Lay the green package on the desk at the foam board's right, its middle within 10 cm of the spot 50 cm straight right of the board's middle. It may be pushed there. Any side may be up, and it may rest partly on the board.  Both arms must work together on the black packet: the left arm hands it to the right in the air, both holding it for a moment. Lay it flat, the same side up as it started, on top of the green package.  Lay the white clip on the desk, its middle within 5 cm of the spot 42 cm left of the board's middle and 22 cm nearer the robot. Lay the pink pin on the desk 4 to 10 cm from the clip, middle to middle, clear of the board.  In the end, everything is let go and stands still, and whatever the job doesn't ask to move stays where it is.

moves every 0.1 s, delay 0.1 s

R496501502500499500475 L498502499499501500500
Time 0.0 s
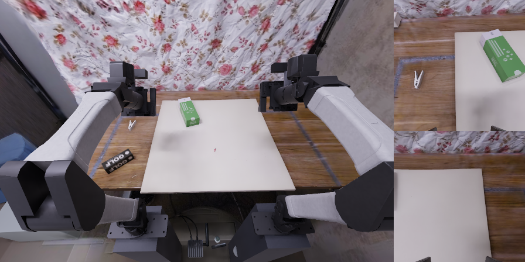C546 R574600378493562578600505505074 L448604371496564577600503503075

R493502504501499499476 L496504498498503501500
R479507512502496497488 L490512494494508503500
R465512519503494496509 L483519490490513505500
R449521529503491493500 L475531484483519507500
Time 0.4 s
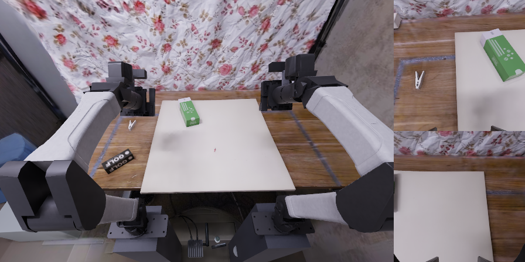C546 R570599380490560579600504509051 L446604370496564577600504501075

R442532535502491491500 L473542478477525509500
R439539539502492490500 L472552473472530509500
R439538541503492489500 L473557469469533509500
R440534542506492489500 L474556466468535509500
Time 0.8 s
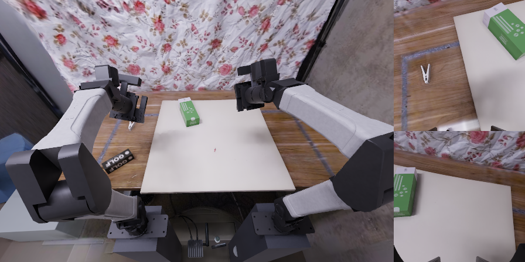C546 R548605389482558579597496524049 L435612367502574567598513483075

R438529544508492488500 L474552466469536508500
R436521546510490488500 L473549466470535508500
R434517547511489488500 L472548466470534507500
R435518546511489488500 L474545467473531506500
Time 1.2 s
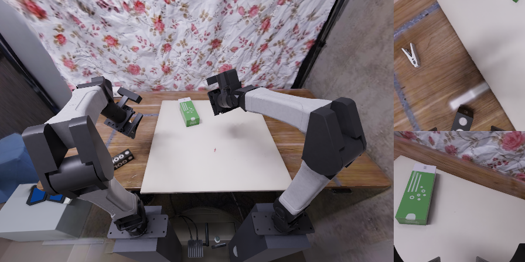C546 R525615401478557579592486536049 L424625360509589544587514452075

R435522544510488487500 L474541468475527506500
R436526542508488487500 L478533471481520504500
R436528540508488486500 L482528475484515503500
R442528535506489487500 L489522478487510501500
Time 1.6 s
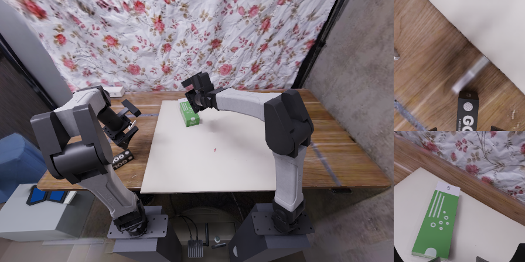C546 R501619414472551581585474546049 L416633356512596527573510432075

R447528531505490487500 L496521480488506499500
R462525522503493489500 L500519480489504498500
R475525515501495490500 L502519481489502497500
R490526505498498490500 L503519480489502497500
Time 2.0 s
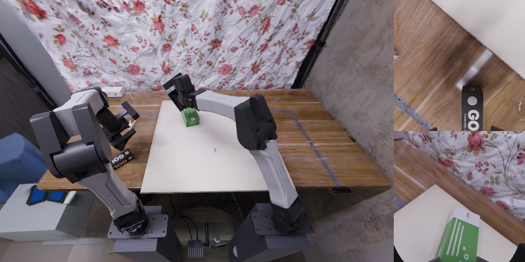C546 R481621425465544583578465552049 L413634355510596526568512428075

R498527501497499491500 L503519480489501497500
R503529497495500491500 L503519480488501497500
R503530495494500491500 L503519480488501497500
R503531495494500491500 L503519480488501497500
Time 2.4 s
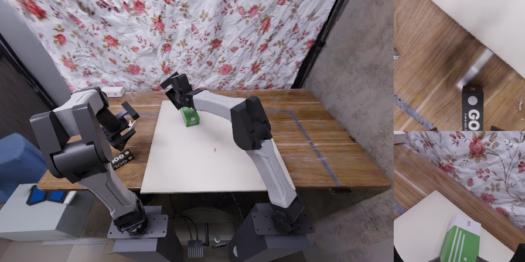C546 R480620427465543583578464551049 L413634355510596526568512428075

R503531495494500491500 L503519480489501497500
R503532494494500491500 L504519480489500496500
R503532494494499491500 L504519480489500496500
R503532494494499491500 L504519480489500496500
R503532494494499491500 L504519480488501497500
R502532494494499492500 L504519480488501497500
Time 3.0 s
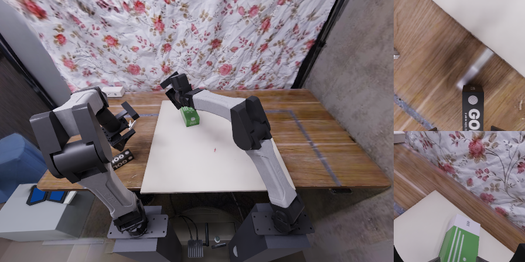C546 R480620427465543583578463551049 L413634355510596525568511428075

R502531494494499492500 L504518482489501497500
R502532494494500492500 L504515484491500497500
R502532494494500492500 L503514485492500497500
R503532494494500492500 L503514485492500497500
